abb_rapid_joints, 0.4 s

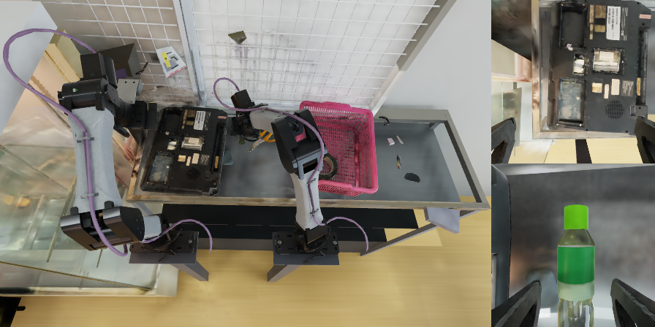R joints 27 120 79 -24 3 27, 430 -20 29, 40 14 -91, 1 -99 -15, 51. L joints 12 74 91 -80 6 11, 273 268 301, 46 -2 -89, -1 -100 1, 90. Camera -175 -19 896, 47 -1 -88, 1 -100 2
T_ROB_R: MoveAbsJ [27.1,120.1,79.3,-24.3,3.1,27.3], vmax, fine, tool0;
T_ROB_R: g_MoveTo 51.1;
T_ROB_L: MoveAbsJ [12.0,74.3,90.6,-79.7,6.5,11.0], vmax, fine, tool0;
T_ROB_L: g_MoveTo 89.6;

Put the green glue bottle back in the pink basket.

T_ROB_R: MoveAbsJ [27.8,121.4,78.9,-22.2,4.8,28.4], vmax, fine, tool0;
T_ROB_R: g_MoveTo 51.8;
